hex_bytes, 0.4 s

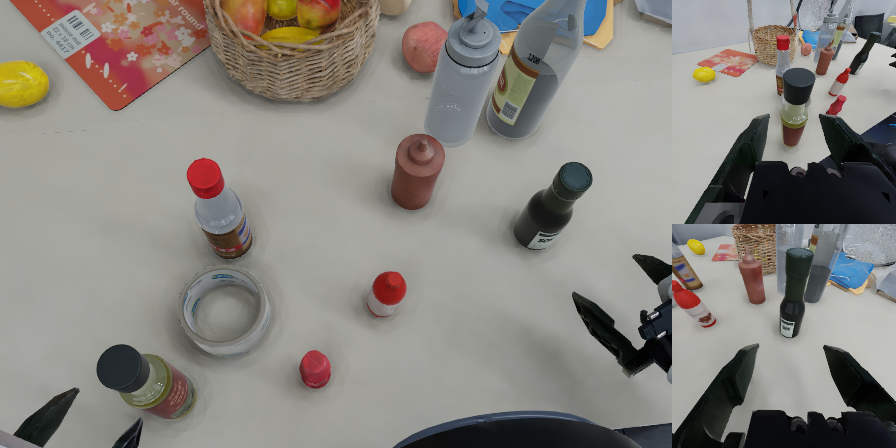R 259 586 178, -45 43 78, 87 0 49, 69. L -179 511 51, 35 41 84, 93 -2 -37, 53. Camera 668, 0 93 38, 100 0 0

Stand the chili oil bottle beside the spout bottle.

80080080080080080024D80A80E8F67FA8088035A9
